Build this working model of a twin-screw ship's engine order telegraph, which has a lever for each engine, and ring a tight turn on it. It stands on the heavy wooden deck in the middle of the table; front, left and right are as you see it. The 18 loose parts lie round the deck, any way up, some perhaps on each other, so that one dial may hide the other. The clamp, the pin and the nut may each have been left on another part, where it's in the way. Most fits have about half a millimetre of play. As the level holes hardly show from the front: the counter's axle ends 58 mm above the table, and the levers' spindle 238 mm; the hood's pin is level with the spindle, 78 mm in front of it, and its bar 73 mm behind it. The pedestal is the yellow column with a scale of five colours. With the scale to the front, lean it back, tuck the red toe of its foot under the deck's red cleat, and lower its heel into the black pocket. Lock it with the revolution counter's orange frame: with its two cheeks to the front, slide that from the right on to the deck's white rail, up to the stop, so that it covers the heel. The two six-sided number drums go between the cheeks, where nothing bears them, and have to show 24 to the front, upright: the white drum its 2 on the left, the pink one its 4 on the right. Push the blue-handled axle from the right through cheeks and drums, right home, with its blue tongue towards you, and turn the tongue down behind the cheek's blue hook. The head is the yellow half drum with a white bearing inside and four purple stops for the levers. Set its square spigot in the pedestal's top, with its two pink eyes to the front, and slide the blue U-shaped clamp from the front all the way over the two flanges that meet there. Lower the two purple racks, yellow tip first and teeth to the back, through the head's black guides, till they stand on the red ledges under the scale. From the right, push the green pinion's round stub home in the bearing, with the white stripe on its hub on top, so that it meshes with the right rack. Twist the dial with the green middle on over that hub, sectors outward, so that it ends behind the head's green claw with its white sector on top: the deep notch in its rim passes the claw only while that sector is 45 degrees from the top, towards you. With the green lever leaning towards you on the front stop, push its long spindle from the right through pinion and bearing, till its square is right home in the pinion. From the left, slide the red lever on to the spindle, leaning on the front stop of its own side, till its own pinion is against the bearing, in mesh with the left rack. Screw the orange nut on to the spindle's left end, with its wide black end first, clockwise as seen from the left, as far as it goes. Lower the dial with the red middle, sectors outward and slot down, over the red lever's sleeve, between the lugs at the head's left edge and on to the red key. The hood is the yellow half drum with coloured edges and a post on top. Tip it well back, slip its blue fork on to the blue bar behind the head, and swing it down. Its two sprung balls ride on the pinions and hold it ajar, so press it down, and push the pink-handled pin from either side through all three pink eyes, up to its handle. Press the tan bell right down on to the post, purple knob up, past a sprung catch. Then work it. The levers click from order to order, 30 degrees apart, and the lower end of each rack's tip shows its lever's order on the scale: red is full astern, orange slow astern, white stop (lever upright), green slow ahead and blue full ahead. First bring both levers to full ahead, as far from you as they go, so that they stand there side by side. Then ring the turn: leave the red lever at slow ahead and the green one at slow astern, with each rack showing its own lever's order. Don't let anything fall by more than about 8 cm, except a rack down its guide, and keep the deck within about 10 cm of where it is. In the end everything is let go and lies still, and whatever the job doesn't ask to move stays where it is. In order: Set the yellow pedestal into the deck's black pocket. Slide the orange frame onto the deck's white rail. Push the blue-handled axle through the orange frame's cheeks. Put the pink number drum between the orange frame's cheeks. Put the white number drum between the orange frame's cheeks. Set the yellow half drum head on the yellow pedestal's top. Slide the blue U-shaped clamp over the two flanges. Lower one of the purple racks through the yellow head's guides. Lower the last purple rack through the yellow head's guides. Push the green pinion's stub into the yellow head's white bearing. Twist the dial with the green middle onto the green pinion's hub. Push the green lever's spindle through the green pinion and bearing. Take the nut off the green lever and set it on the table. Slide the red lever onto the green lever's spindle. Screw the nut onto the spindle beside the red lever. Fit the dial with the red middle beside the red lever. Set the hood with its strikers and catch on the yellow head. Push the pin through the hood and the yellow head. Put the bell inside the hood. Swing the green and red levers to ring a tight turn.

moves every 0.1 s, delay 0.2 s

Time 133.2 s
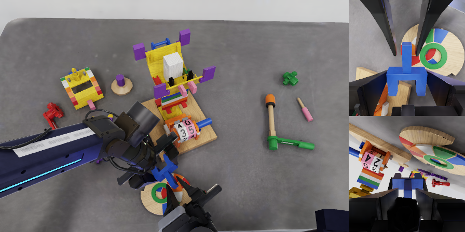C560 R501658299457529586425541448029 L499661305550587497426541447060

R497500500500499500471
R498500500500499500471
R498500500500499500485
R499499500500499501488
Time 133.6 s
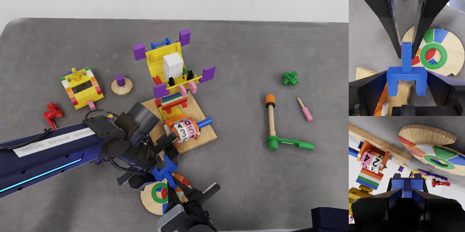C560 R501658299457529585425541448014 L499661305550587497426541447060

R499499500500499501488
R499499500500499500488
hold
hold
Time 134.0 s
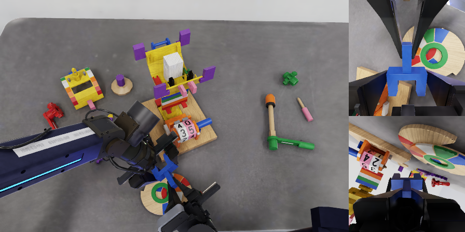C560 R500658299457529585425541448013 L499661306550587498426541447060

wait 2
L500501499500500500517
L500501499500500500517
L500501499500500500515
hold
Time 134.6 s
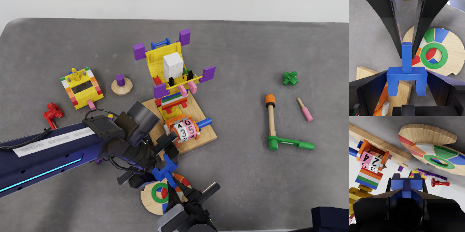C560 R500658299456529585426541447013 L499661306550587497426541447067

hold
hold
hold
L495492500
L491484500
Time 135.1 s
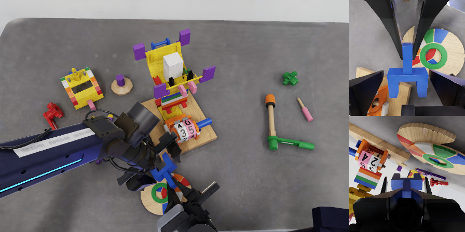C560 R500658299455529585426541447013 L499662305550587497426541447075

L487479501
L487479501
L491488500
L496495499
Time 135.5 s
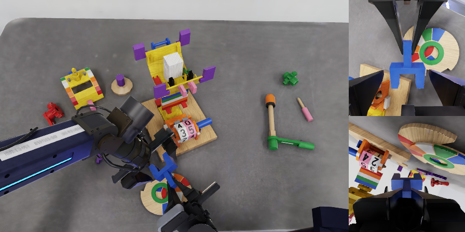C560 R500658299456529585426541447013 L496656306550586498426541446075

R500490507501501505490 L488492507503498500500
R500480514502503510490 L477485516507495499500
R499473517502503513490 L470481521510493499500
R498481511501501509490 L479489513507495500500
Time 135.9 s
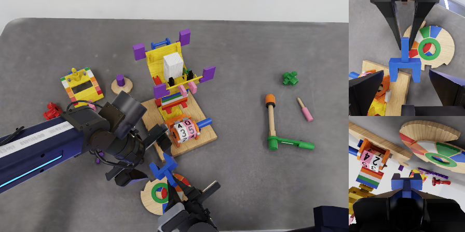C560 R501656301456527586424539449013 L492652307551586501428543446075

R500487516500500509490 L478490511507495501500
R503490524499501510490 L472487513508493501500
R503487529498502513490 L466483517510491501500
R500492519498500509490 L476489511507494502500
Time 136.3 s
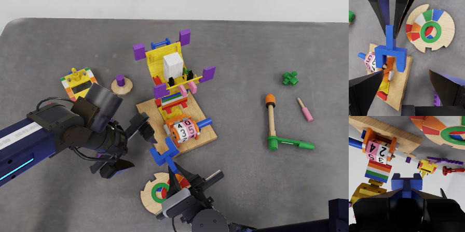C560 R501649308457520588417529452013 L484647312552584513433550445075

R502491520499499510490 L476491508507495502500
R507488525500500512490 L470488509509493502500
R510483531501501514490 L463484511511491502500
R504488519501500509490 L476490508507494502500
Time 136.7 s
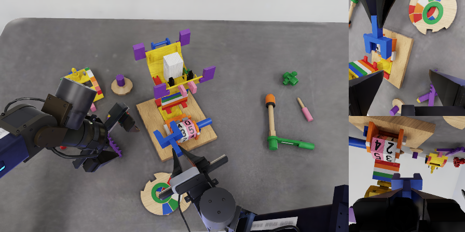C560 R504646317457516589412517455013 L474641317550583526438555445075

R503489517502499508490 L476491505507494503500
R507487521502499508490 L470489504508493503500
R510483525503500510490 L464485506510491504500
R504487522502500507490 L464486504510491505500
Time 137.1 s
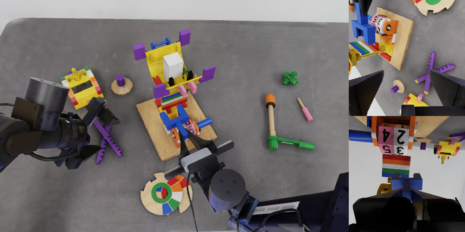C560 R507641326458509590410507457013 L464637319546580539442560445075

R497491519502499505490 L462486501511490505500
R496496517501498503490 L465487500510490505500
R497499509 L465488498510490505500
R497499502 L464488496510490506500
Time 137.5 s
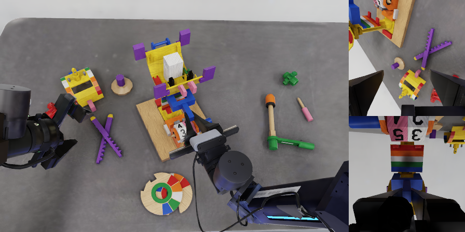C560 R510637335460503591408500460013 L450631320537575555447565446076

R497500500 L468489496509491506500
R497500500 L469489494509490506500
R497500500 L469490492508490506500
R497500500 L471490493508491506500
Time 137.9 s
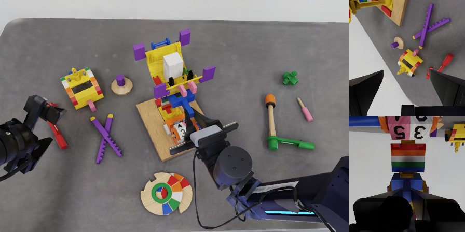C560 R510636336459503591409499459013 L438626319525569568450569448076

L482495495505495505500
L486496495504495505500
L486495495504495504500
L485494495504494504500
